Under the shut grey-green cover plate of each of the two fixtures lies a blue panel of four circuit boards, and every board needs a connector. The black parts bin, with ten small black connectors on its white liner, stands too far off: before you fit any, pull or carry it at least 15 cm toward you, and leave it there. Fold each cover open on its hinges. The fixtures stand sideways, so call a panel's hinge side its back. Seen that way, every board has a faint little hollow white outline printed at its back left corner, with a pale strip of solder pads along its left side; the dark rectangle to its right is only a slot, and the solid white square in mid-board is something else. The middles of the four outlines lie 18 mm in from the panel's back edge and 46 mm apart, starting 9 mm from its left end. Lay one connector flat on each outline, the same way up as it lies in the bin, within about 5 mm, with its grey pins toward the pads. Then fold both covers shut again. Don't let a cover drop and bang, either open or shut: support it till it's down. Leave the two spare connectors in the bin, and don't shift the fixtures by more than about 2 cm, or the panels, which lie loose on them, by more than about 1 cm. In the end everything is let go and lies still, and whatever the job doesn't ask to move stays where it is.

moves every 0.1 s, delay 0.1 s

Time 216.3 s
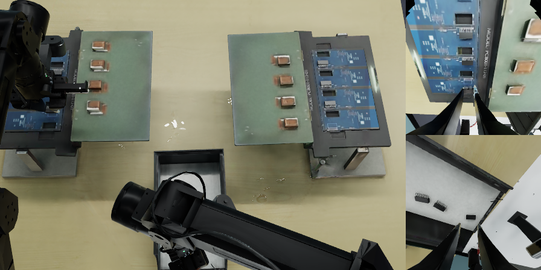C566 R491716289501600499540498408029 L428707354499600503600501501019

hold
hold
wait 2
R500503499 L499502501
R499505498 L498504502
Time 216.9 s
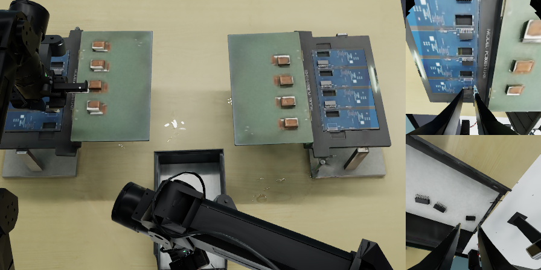C566 R491716289503600499539498408029 L428707354499600504600501501019

R498509498 L497508502
R497511498500501501500 L496511502
R497511499 L497510501
R497509500 L499507501
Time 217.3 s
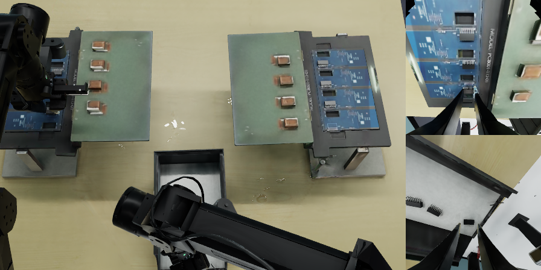C566 R491720289503600499538498408029 L427711355499600503600501501019

R498506500 L500504500
R498504500 L500503500
R498503500500500501480 L499502500500499500514
R498502500500500501480 L499502500500499500512
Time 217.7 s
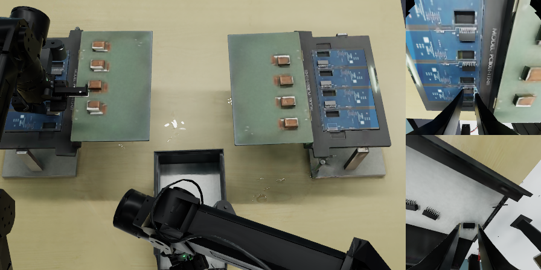C566 R491721289502600499538498408020 L427711355499600504600501501026

R499501499499500500489 L500500500500500500507
R500501498499500500491 L500499499
R500496498499500500491 L500496499
R500492498499500500491 L500493499
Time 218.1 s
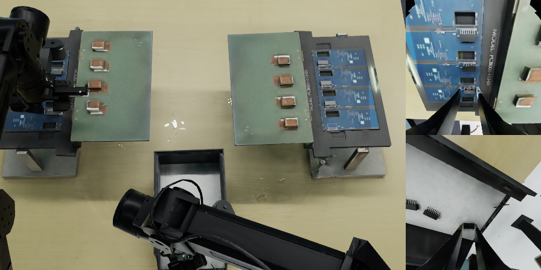C566 R491721289502600499538498408019 L427710355499600505600501501030

R505480502499497500490 L500488497503499500500
R509471507500495501490 L500485495506499500500
R521465516500490501490 L501482495518500500500
R530462523500485500490 L503481495528500500500
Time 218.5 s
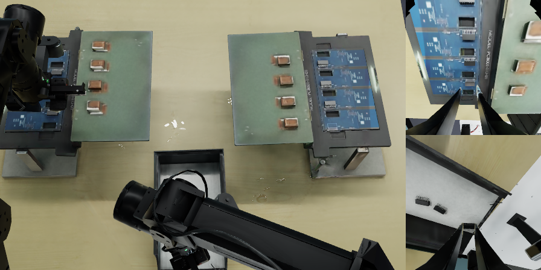C566 R495711293502600499545498411019 L427705352500598518600500501030

R543469532500478500490 L503485499534499500500
R552476537500473500490 L504490503537499499500
R559486544500469500490 L503495505529499499500
R562492547500466500490 L501494508521499500500
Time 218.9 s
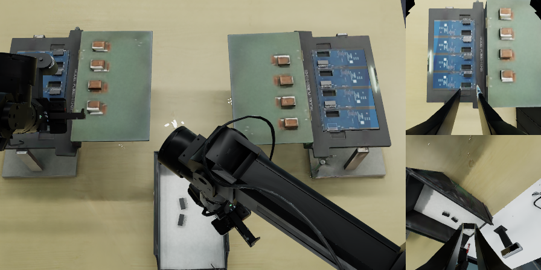C566 R513703307502600498565497424019 L429703349500586551600500500030

R562496548500464501490 L500496508511498500500
R562497548500463501490 L500498505505499500500
R559497548500463501490 L499499503
R558499547500464501490 L499500502
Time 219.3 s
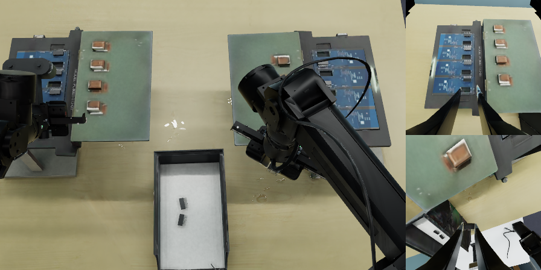C566 R540703330503600498592497461019 L429702351499581559600500501030

R552499541500468501490 L499500502
R545499536500471501490 L499500502
R535501528500476501490
R529503523500480501490
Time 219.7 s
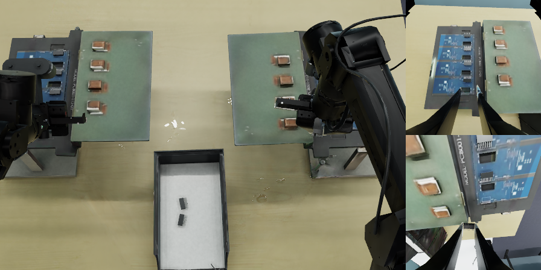C566 R558704344503600497600497491019 L429702351499580559600500501030

R518506516500485501490
R512508511500490501490
R504506506501494501490
R501504505502497501490
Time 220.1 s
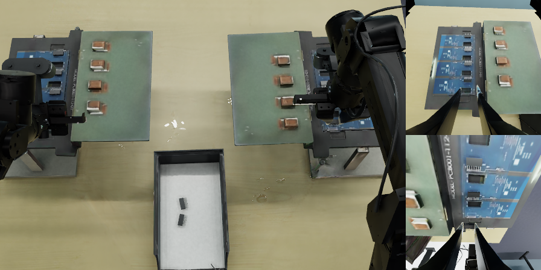C566 R562707347503600496600497501019 L429702351499580559600500501030

R499501503
R499498502
R499497502
R499498502
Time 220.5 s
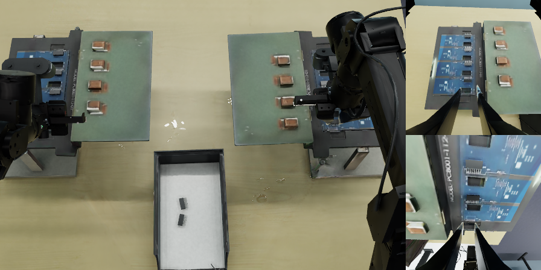C566 R562708348503600496600497502019 L429702351499580559600500501030

R499497502
R499497502
R499498501
R500498501
R500498501
hold
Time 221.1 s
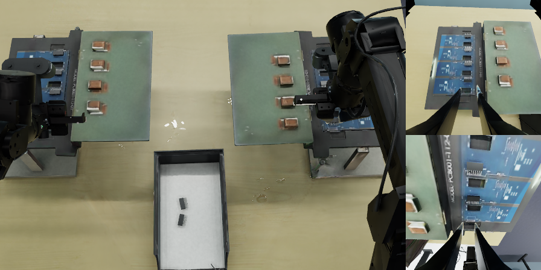C566 R562707348502600497600498503019 L429702351499580559600500501030

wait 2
R501501501
R502504502
R503507502
R503511502
R502510501
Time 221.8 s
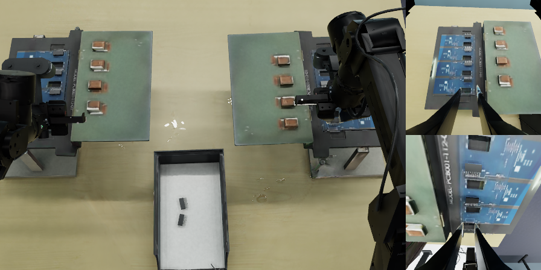C566 R563709349502600497600498503019 L429702351499580559600500501030

R500508501
R499505501
R500503500
R500502500500500500514
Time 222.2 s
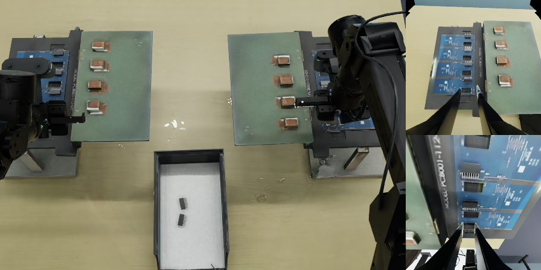C566 R563711349502600498600498502019 L429702351499580559600500501030

R500502500500500500512
R500500500500500500507
R500498499
R500495499
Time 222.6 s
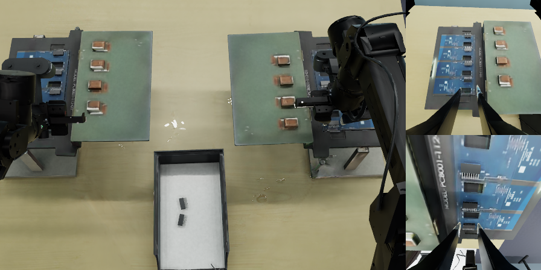C566 R563711349502600498600498502030 L429702351499580559600500501030

R500492499
R499487498504500500500
R499483497508500500500
R497481496520500501500
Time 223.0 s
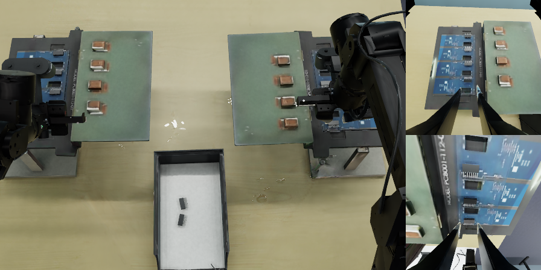C566 R563706348502600503600498502030 L429702351499580559600500501030

R496482496530500501500
R495487499538500500500
R496491503541501500500
R497494507532501500500
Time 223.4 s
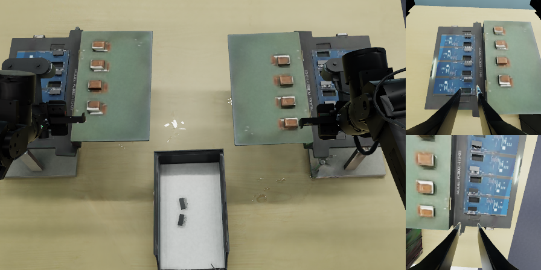C566 R561703343499591543600499504030 L429702351499580559600500501030

R499493510523501500500
R500496508512501500500
R500498506505501500500
R500499505
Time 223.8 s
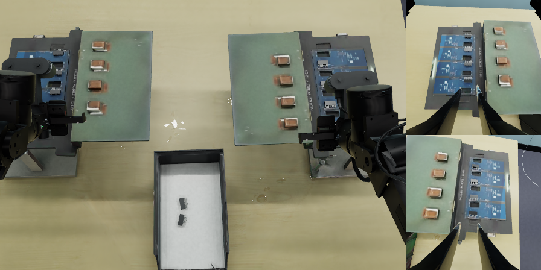C566 R561701345498581559600500503030 L429702351499580559600500501030

R500500503
R500500503
R500500503
R500500502
hold
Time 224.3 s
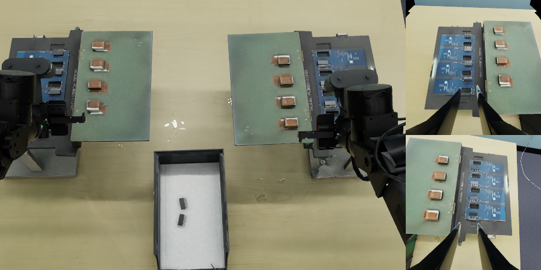C566 R561701345499580560600500503030 L429702351499580559600500501030

hold
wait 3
R501501503497500500500 L502499499501503501500
R502501505493500500500 L503497498502506502500
R504501508487500500500 L507494495504515505500
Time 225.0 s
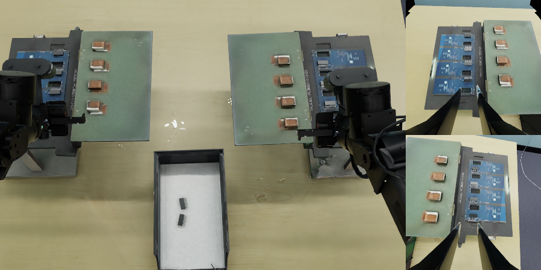C566 R561702347499582557600499502030 L429702351499580560600502499030

R505501510482500500500 L511492494507522508500
R504509506484500500500 L516493491512531513494
R502516500487499500500 L519495489516538517494
R501518497493499501500 L523494489521542521500
